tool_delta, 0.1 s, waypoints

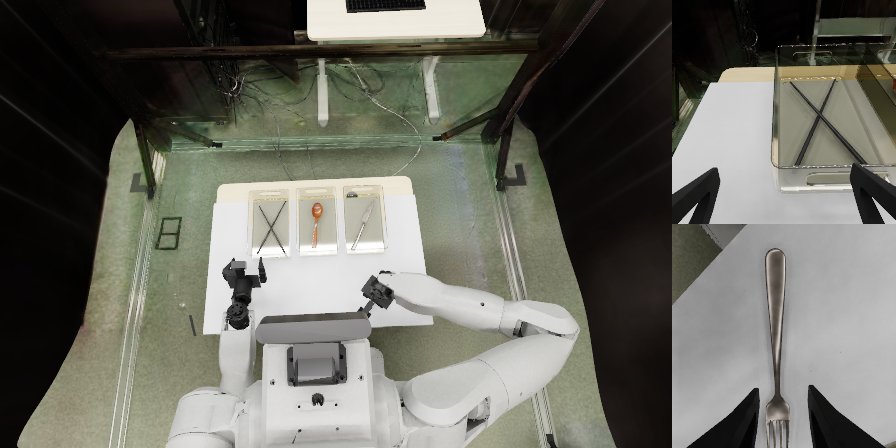R 146 1279 249, 0 100 1, -80 -1 61, 33. L -294 1217 361, -4 35 93, 100 1 4, 89. Camera 1333, 1 93 38, 100 -1 0

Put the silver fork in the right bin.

R501498502501500499501 L501500500
